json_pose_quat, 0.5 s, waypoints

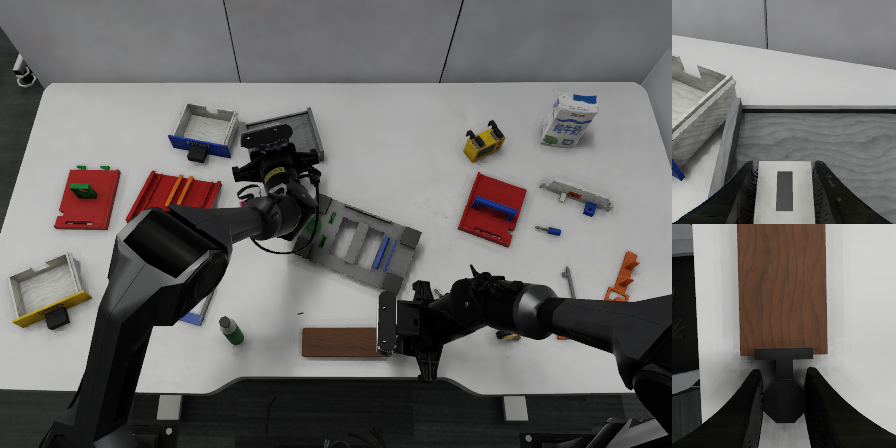R 173 -81 24, -1 35 -94, 100 1 0, 21. L 512 143 49, 84 24 -49, 28 -96 -1, 28. Camera -14 16 840, 43 1 -90, 2 -100 0
{"right": {"position": [0.173, -0.081, 0.024], "rotation": [0.127, -0.694, -0.698, -0.123], "gripper": 0.021}, "left": {"position": [0.512, 0.143, 0.049], "rotation": [0.074, -0.855, -0.118, -0.500], "gripper": 0.028}}

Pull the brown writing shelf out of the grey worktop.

{"right": {"position": [0.174, -0.081, 0.019], "rotation": [0.128, -0.698, -0.694, -0.121], "gripper": 0.000}, "left": {"position": [0.513, 0.143, 0.045], "rotation": [0.074, -0.854, -0.119, -0.501], "gripper": 0.000}}
